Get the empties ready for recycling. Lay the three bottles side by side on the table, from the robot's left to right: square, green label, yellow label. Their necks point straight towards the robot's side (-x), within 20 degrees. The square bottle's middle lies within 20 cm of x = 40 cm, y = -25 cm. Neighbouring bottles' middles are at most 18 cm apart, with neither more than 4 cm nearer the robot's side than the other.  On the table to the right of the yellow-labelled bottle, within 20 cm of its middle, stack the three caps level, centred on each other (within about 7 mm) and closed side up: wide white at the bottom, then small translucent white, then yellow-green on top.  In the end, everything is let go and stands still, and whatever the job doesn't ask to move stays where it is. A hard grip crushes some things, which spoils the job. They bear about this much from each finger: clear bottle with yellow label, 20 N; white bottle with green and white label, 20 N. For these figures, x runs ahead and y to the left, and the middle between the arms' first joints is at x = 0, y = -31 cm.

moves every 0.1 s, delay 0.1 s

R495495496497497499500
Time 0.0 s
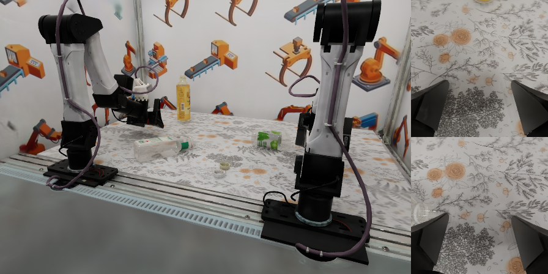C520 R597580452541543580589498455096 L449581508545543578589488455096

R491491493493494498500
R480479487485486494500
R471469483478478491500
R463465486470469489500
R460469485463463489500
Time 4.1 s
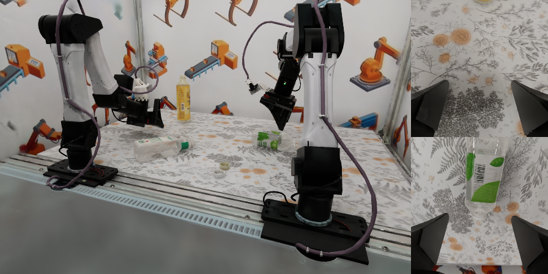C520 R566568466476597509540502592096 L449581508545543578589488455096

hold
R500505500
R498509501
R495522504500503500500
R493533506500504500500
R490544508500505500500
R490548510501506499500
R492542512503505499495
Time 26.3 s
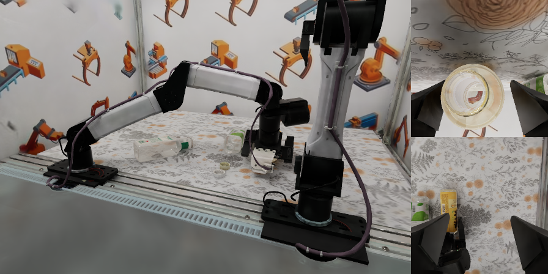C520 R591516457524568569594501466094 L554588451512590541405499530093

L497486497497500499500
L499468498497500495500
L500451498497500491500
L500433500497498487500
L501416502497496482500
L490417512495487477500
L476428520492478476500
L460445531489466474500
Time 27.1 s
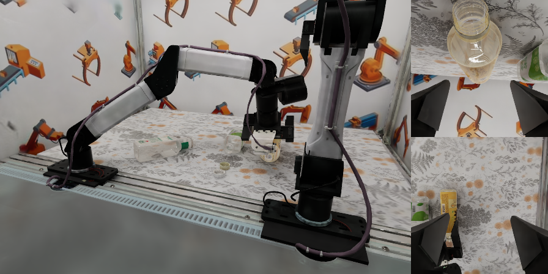C520 R591516457524568569594501466094 L550570451520589541403510524093

L454455543487457470500
L447461549486451468500
L445462548485448465500
R493503503498496499500 L445461543486448463500
R485505505497492498500 L445462539487448462500
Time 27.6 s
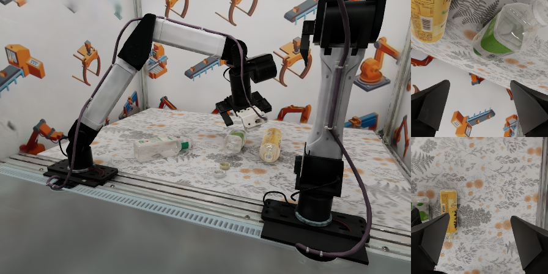C520 R591516457524568569594501466094 L529562467518588543409532474093

R466512511494481495500 L444464537488449462500
R449519516490472493500 L443466537489449461500
R434527519487463490500 L441468536489449461500
R429534519485458489500 L442469535490450461500
R426539518484456488500 L442470533492450460500
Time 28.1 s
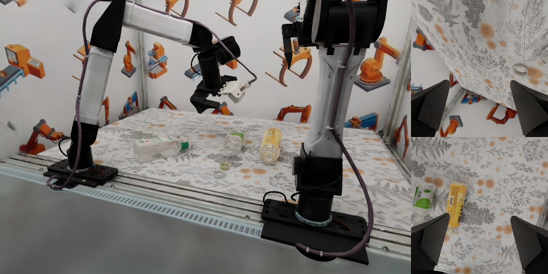C520 R572519461509572569599490498094 L500553485519586548465551422093

R424539516485455487500 L442471531493451460500
R422537513487454488500 L442472529494452459500
R422535510489454488500 L444472529496453459500
R422535507490454489500 L444472529498454458500
R422536505491455489500 L445473528499454458500
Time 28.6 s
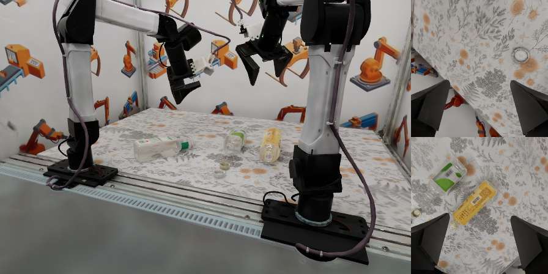C520 R542531466485581557581478554094 L471547498516582555537546420093

R421537501491455489500 L446473528501455457500
R421537498492455489500 L447472528502456457500
R421538494492455490500 L452472526504459459500
R422538491493455490500 L456472525506462460500
R422540487493455491500 L471474519507472467500
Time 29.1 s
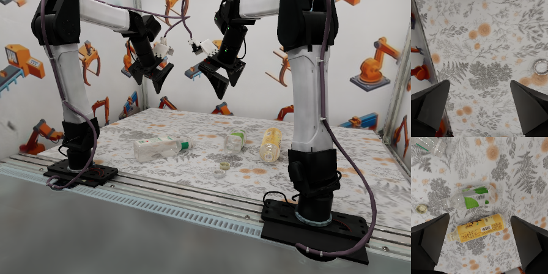C520 R511541466469587539537473589094 L444543509510577563590520460093

R422541484493454491500 L483476514508480472500
R423542479492454491500 L499477509509490480500
R424542476492454491500 L505479505509495485500
R430545472492456491500 L507479503509498489500
R435547469491458491500 L505479503509499490500
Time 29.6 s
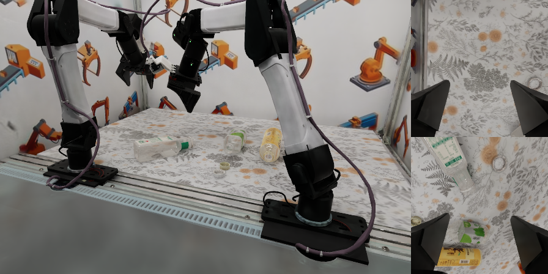C520 R480551462462590519482472594094 L438542512510575565597506478093

R452548470490466491500 L504479503509500491500
R466549473489474491500 L504479503509500492500
R485544476488483492500 L503479503509500492500
R495537481489490493500 L503479503509500492500
R499529483490494495500 L503479503509500492500
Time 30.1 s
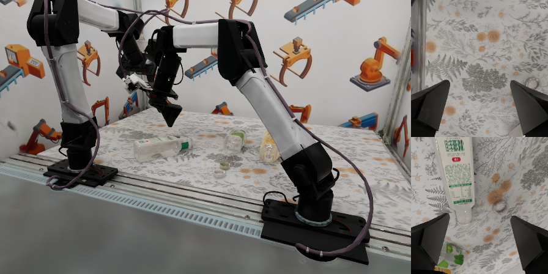C520 R467562457465593505454478586094 L439542512511575565597505477093

R498523484492495496500 L503479504509499493500
R498521485492496497500 L503479504509499493500
R498521485492497497500 L503479504509499493500
R498521485492497497500 L503479504509499493500
R498521485492497497500 L503479504509500493500
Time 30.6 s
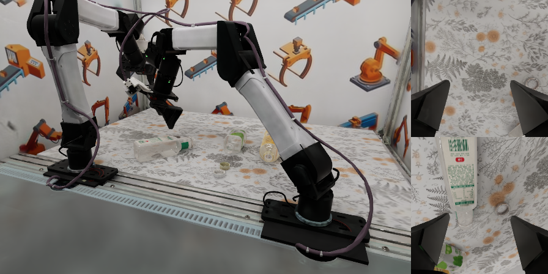C520 R467562457465594504453478585094 L439542512511575565597504478094

R498521485492497497500 L503479503509500493500
R498521485492497497500 L503479504509500493500
R498521485492497497500 L503479504509500493500
R499520486492497496500 L503479504509500493500
R500518487493498496500 L503479504509500493500
R501511491496499497500 L503479504509500493500
R500501496 L502481503508499494500
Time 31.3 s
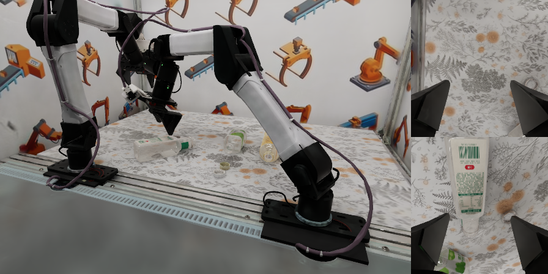C520 R467568454468595498450485585094 L439540512513573567597503478094

R500499497 L502488503506499495500
R500499497 L502496502503500497500
R500499497 L501501501
R500499497
R500499497
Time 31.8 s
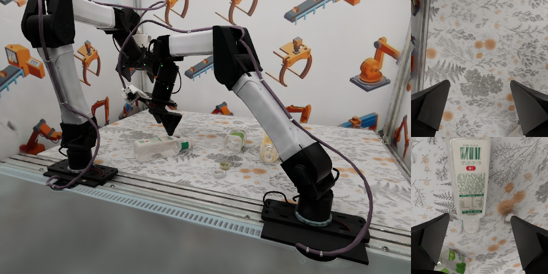C520 R467568454468595498450485585094 L439537512515569571598501478094

R500499497
R501499497
R501499498
hold
hold
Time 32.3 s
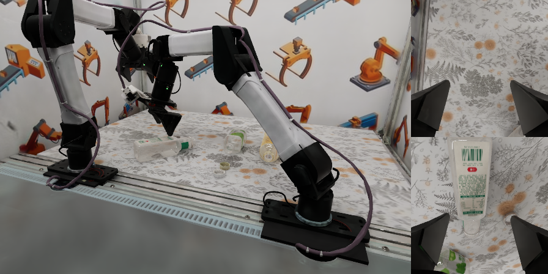C520 R467568454468595497450485585094 L439537513516569571598500478094

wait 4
R501504499499500500500
R501509499498500499500
R501521499496501497500
R501533499494502495500
R502546498492502493500
R502551498491503492500
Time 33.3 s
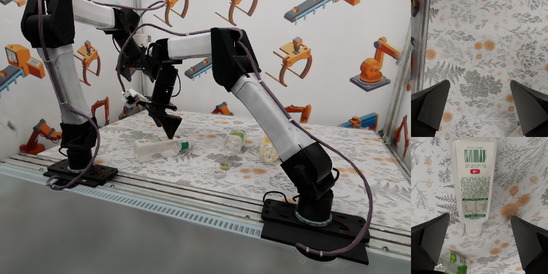C520 R467573453470595494449490586094 L440537513516569571598500478094

R502542498493503494495
R501531500495503496495
R500519501497502498494
R499514502498502498495
R499511502499502499494
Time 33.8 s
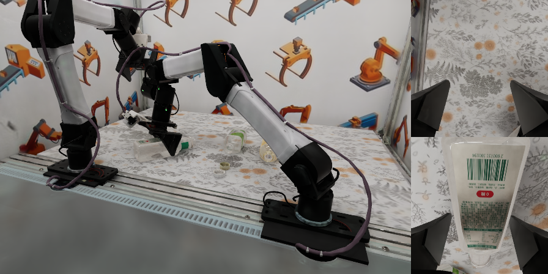C520 R468587451478597486449501586086 L440537513516569571598500478094

R499506502499502499494
R500504502499502500494
R500504502499502499494
R500505501499502499494
R500505501499502499494
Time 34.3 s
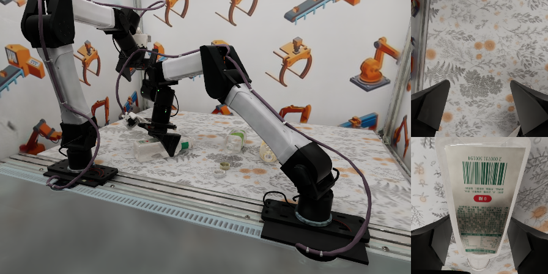C520 R468587452478597486449501586075 L440537513516569571598500478094

R501505501499502499494
R501505501499502499494
R501505501499502499494
R501505501499502499494
R501505501499502499494
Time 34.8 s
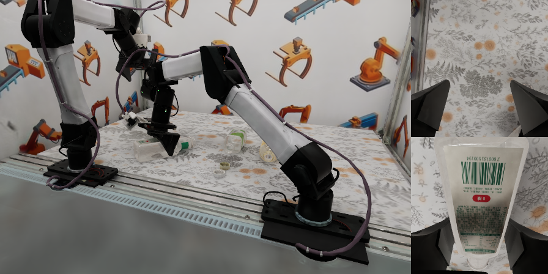C520 R468587452478597486449501586063 L440537513516569571598500478094

R500505501499502499494
R501503500499502500494
R501501500500501500494
R501500500500501500495
hold
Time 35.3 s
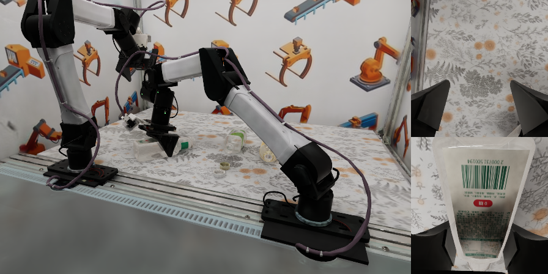C520 R468588452479597486450502587055 L440537513516569571598500478094

hold
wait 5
R500495501501500501495
R500490502502500502507
R499478503504501503500
R498466505506502505500
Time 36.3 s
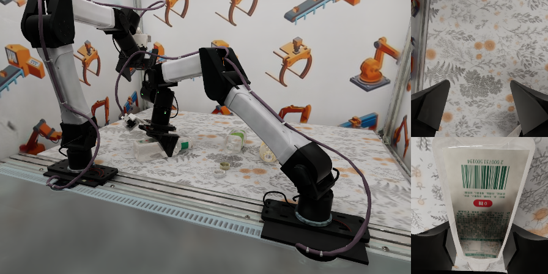C520 R468588452478597486451502587054 L440537513516569571598500478094

R501458510506509505500
R504450514507516505500
R511453519506528502500
R518457522504538499500
R526463525503546496500
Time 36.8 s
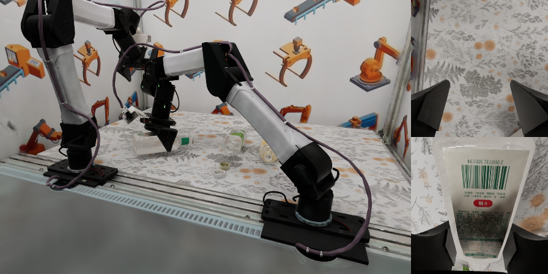C520 R469581453475596491470501595054 L440537513516569571598500478094

R532470524502550494500
R534480521500552493500
R533488518499553493500
R531492518499554494500
R532498519499554494500
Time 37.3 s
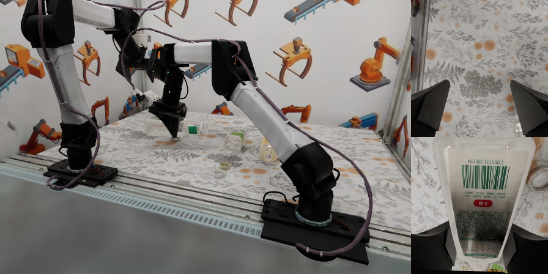C520 R478573461479598505531502595054 L440537513516569571598500478094

R531501519499554494500
R531502520500554494500
R530502520502554495500
R530502520503554496500
R530504521504555496500
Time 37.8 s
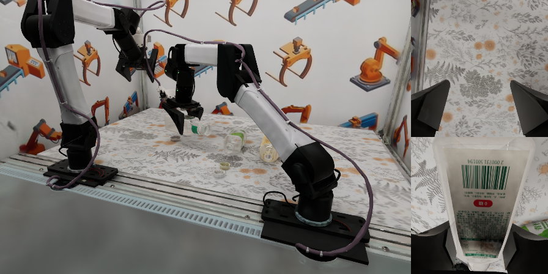C520 R487575467490599511582502557054 L440537513516569571598500478094

R529501524507555497500
R528498528510554499500
R527498529512554499500
R524495530514549500500
R520491533517545501500
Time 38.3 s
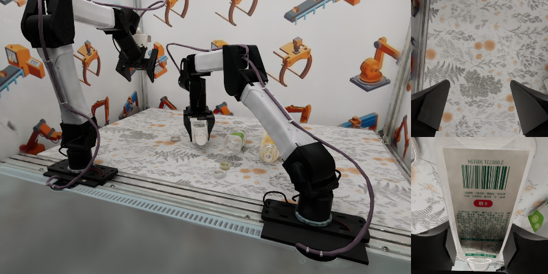C520 R499584471504599510600496496054 L440537513516569571598500478094

R514496530517534501500
R509502527516524501500
R505505524514514500500
R505509521511509499500
R506507518509505498500
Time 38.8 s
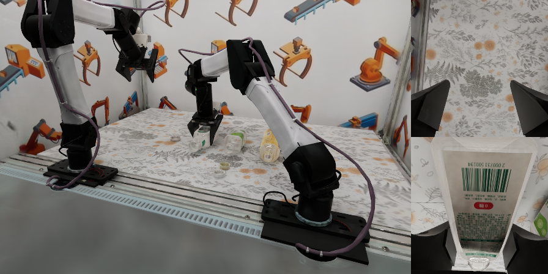C520 R501588475507598518595499468054 L440537513516569571598500478094

R507505514507503498500
R508504512505502498500
R508504512505502497500
R508503512505502497500
R508503512505502497500
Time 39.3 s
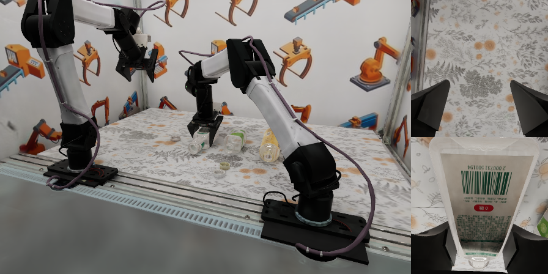C520 R501589476506598519594500467054 L440537513516569571598500478094

R508503512505502497500
R508503512505502497500
R508504512505502497500
R508504512505502497500
R508503512505502497540
R508503512505502497540
R508502512505502497523
R509502510504502496500
R510503509503501496500
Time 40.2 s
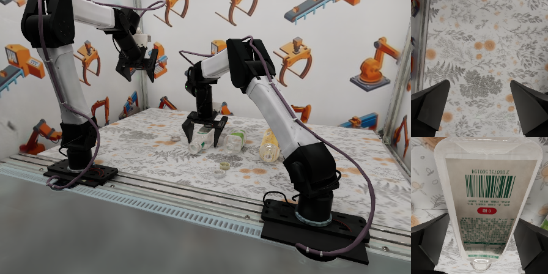C520 R500589477505598520594502466094 L440537513516569571598500478094

R510503509503501496500
R510502509503501496500
R510503509503501496500
R509496510505501497500 L506506498498501500495
R509490511506501498500 L512511496497502500495
R508474513509501499500 L528525489493505500494
R508457514512501501500 L541539484490507501494
R508439516517501503500 L555551478487510501494
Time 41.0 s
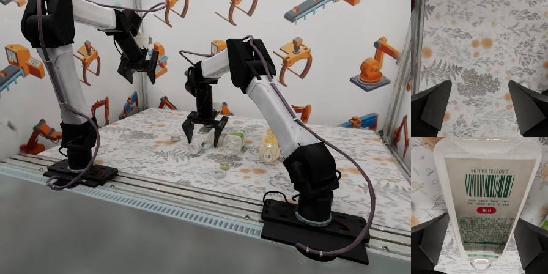C520 R500588476505598520594502466094 L445541509520571567597498474086

R509422518521501504500 L558558477485509502494
R520422513522500504500 L556560475486508504494
R531431508522498504500 L555558473487507504494
R550450497521495501500 L549556472488506505494
R560460493521492499500 L544555473489505506494
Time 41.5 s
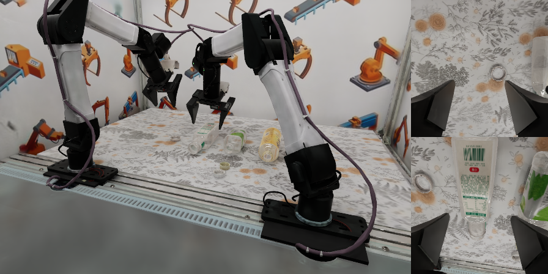C520 R509568473500594534593512467094 L468562497527584547591494459075

R564465490523490498500 L531550480491503507494
R561463492525488497500 L520547484492502508494
R560463491527487496500 L507540492493500509494
R559464490527486494500 L501537495494499509495
R560467488527486491500 L498530496495499508500
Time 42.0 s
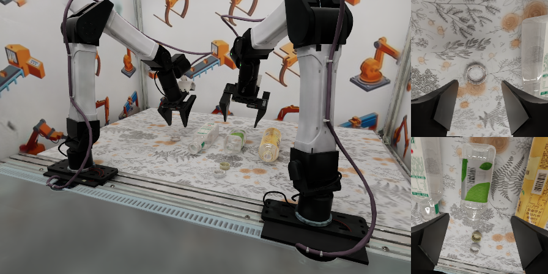C520 R536562458499588547596514476094 L476578490523591535590495456065

R561469486527486488500 L499523497497499507500
R557471487526486486500 L500516498498500505500
R555471488525486485500 L500512498499500505500
R541473496522488486500 L500511498499500504500
R530475502519489488500 L500510498499500504500
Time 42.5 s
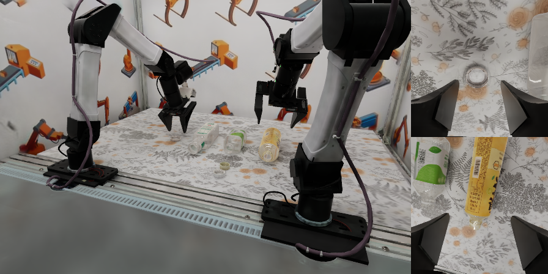C520 R557559446502578562599508486094 L476581490520592533590496457065

R516477510515491491500 L500510498499500504500
R509479514513493493500 L500510498499501504500
R506480516511496494500 L500510498499501504500
R505481515511497495500 L500510498499501504500
R506481514511498496500 L500510498499501504500
